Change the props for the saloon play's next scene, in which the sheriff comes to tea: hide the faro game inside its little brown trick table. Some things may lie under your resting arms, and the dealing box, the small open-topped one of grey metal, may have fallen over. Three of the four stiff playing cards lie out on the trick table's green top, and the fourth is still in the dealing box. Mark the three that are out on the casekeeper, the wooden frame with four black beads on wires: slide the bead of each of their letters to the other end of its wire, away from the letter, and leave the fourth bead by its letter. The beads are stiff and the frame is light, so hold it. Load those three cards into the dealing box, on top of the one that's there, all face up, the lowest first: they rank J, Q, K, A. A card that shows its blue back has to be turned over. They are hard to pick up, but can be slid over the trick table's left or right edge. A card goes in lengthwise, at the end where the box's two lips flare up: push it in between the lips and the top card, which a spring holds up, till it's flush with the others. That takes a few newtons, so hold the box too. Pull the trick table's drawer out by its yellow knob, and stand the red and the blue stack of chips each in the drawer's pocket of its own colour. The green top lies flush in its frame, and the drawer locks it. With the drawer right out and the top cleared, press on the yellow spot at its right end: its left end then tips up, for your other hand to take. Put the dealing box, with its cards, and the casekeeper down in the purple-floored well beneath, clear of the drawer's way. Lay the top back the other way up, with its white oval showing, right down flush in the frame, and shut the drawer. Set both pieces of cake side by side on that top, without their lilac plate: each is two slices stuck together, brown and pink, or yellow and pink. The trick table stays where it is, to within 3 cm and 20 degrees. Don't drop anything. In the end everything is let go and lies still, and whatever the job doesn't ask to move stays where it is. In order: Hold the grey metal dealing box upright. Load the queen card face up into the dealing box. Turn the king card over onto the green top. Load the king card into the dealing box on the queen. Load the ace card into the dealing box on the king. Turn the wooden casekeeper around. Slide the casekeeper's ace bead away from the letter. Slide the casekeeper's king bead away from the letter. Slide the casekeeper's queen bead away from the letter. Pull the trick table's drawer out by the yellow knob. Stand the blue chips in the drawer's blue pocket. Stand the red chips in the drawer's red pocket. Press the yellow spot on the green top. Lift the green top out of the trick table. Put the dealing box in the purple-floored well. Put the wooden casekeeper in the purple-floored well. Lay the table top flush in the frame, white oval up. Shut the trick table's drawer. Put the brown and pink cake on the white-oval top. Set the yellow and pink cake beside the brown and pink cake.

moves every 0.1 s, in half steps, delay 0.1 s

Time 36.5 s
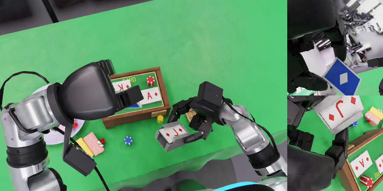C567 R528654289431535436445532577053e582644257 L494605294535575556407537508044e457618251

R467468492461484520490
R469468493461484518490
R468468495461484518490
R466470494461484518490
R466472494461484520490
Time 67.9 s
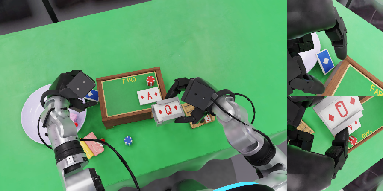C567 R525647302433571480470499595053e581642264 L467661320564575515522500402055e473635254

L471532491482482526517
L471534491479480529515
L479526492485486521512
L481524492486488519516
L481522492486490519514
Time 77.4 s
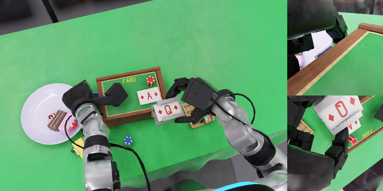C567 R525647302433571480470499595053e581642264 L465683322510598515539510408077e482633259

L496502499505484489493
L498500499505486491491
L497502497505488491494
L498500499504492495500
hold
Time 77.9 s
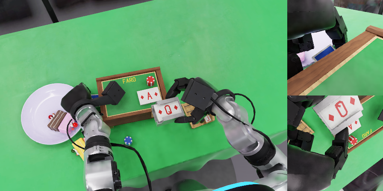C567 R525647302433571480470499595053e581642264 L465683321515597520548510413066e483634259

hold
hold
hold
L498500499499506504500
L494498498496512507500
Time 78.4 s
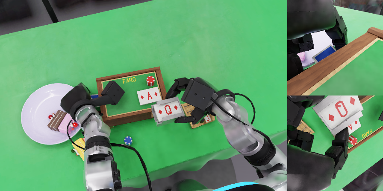C567 R525647302433571480470499595053e581642264 L464683321516597520550510414065e482634259

L493498496495518511494
L493498496492520512494
L492498498494520513492
L492500498494520513494
L494500498495514509493
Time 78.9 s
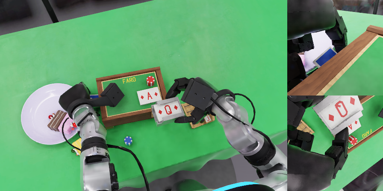C567 R525647302433571480470499595053e581642264 L463683321512598516539510409059e481634258

L499500498496508505494
hold
hold
L496500499
L494502498
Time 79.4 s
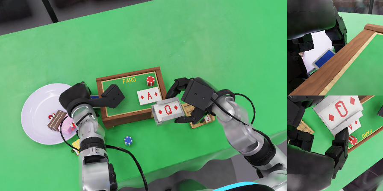C567 R525647302433571480470499595053e581642264 L463682321511598514535510407054e480634258

L496502499
L498500499499500502495
L498498501502500501495
hold
hold
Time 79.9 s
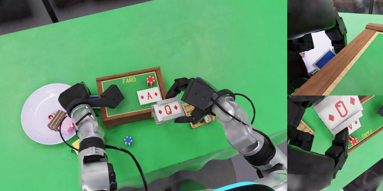C567 R525647302433571480470499595053e581642264 L463683321510599514535510407051e480634258

hold
hold
L500498500500500500486
L502498501500500500486
L500498500500500500490
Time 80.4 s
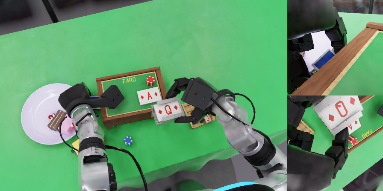C567 R525647302433571480470499595053e581642264 L463683321510599514534510407045e480634258

L501502498498500499495
L501502498498500499495
L501502498498500499495
L500502500500500500505
hold
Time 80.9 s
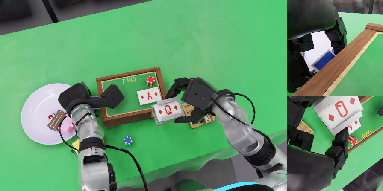C567 R525647302433571480470499595053e581642264 L463683321510599513535509407043e480634258

hold
hold
hold
L498494499
L494488498
L492480500
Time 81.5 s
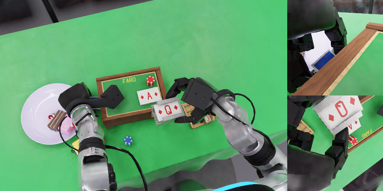C567 R525647302433571480470499595053e581642264 L463683321510599513535509407043e480634258

L489474501
L492472500
L490472499
L494480500
L496488501
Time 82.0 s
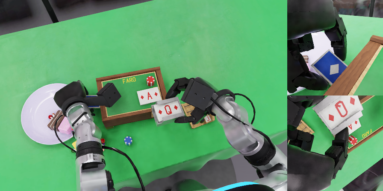C567 R525647302433571480470499595053e581642264 L461678320511599514535509407043e479637254

L498496499
hold
hold
hold
L492476498
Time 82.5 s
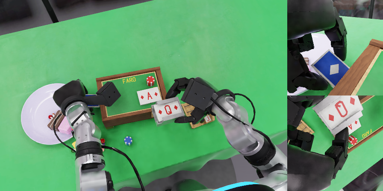C567 R525647302433571480470499595053e581642264 L461677320510599514534510407043e478637254

L487450496
L487430494502502492500
L491424489503502482500
L501440484505504470500
L510454482508506459500
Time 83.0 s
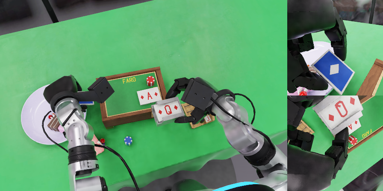C567 R525647302433571480470499595053e581642264 L458667318515598513534507406043e476638251

L515466479509508455500
L516466480510508453500
L531472486508508459500
L546478493509506463500
L537486496505504476500
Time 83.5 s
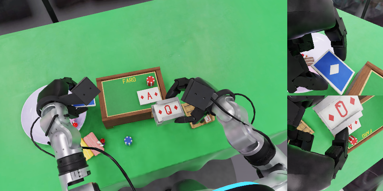C567 R525647302433571480470499595053e581642264 L462660314544589515531501405043e474640247

L531494501504500487500
L530500505502500494500
L531502507
L525502506
L515502505
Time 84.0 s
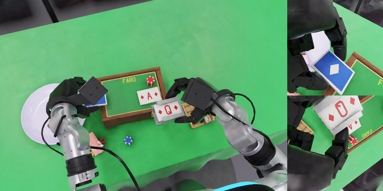C567 R525647302433571480470499595053e581642264 L469660315551584516530500404043e477642247

L510506503
L508510502
L510514503
L510518501
L510516501
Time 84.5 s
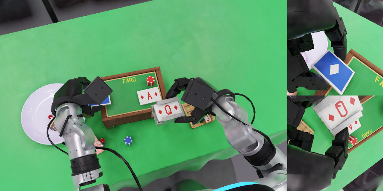C567 R525647302433571480470499595053e581642264 L472661315551584517530501405043e479642247

L508512502
L504506501
L504504501
hold
hold
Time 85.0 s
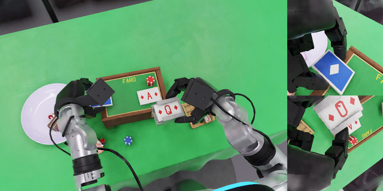C567 R525647302433571480470499595053e581642264 L472663315551584517530500405043e479642247

L506504502
L506508502
L508510500
L508512500
L506508500
L502504501
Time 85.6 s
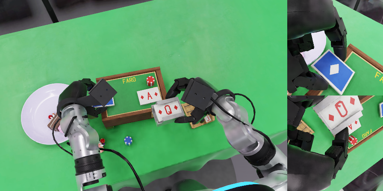C567 R525647302433571480470499595053e581642264 L474664316551584517530501405043e480643247

L502504499
L502504499
L502504499499500498514
L502504499
L502504499499500498496
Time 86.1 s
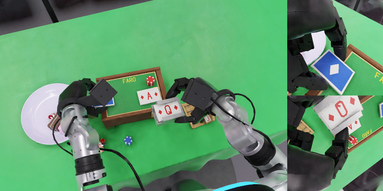C567 R525647302433571480470499595053e581642264 L474664316551584517530501405044e480643247

L502504499499500498494
L502504499
L502504499
L502504499
L502504499
L502504499498500499505
L502504499498500499505
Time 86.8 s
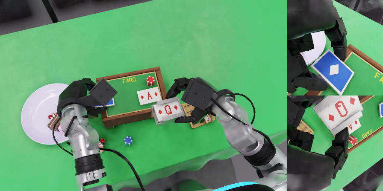C567 R525647302433571480470499595053e581642264 L474664316551584517530502405044e480643247

L502504499
L501502498
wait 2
L501502498499498498516
L501502498499498498516
L501502498499500498513
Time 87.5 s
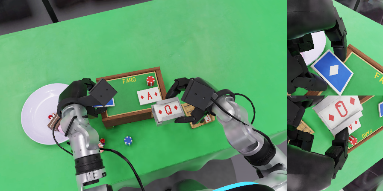C567 R525647302433571480470499595053e581642264 L474664316551584517530501405046e480643247

L501502498500500500511
L502504499500500500509
L501504498500500500508
L501502498498500499508
L501504498498500499507
